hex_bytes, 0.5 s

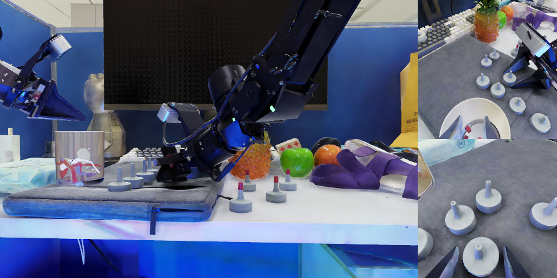R -66 83 526, -66 49 56, 65 0 76, 43. L -221 -22 507, 73 42 54, 60 -2 -80, 21. Camera 116, 0 3 100, 100 0 0

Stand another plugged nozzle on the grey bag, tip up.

8C880F4FF8E97EB76F7F098B9F77D979A83380BBF2
